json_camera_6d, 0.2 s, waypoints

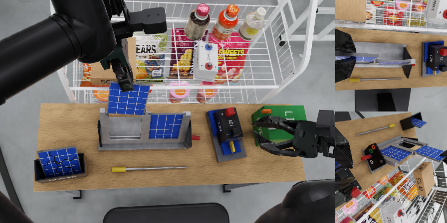R 249 53 824, -81 -11 57, 37 -86 36, 30. L -95 -64 763, 16 54 82, 10 82 -56, 6. Camera 854, 14 -32 -94
{"right": {"position": [0.249, 0.053, 0.824], "rotation": [-0.452, -0.504, -0.736, 0.372, -0.856, 0.358], "gripper": 0.030}, "left": {"position": [-0.095, -0.064, 0.763], "rotation": [0.981, -0.176, -0.078, 0.103, 0.822, -0.560], "gripper": 0.006}}

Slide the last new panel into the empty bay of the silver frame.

{"right": {"position": [0.249, 0.053, 0.824], "rotation": [-0.452, -0.504, -0.736, 0.371, -0.857, 0.358], "gripper": 0.030}, "left": {"position": [-0.097, -0.062, 0.765], "rotation": [0.971, -0.206, -0.122, 0.104, 0.823, -0.559], "gripper": 0.000}}
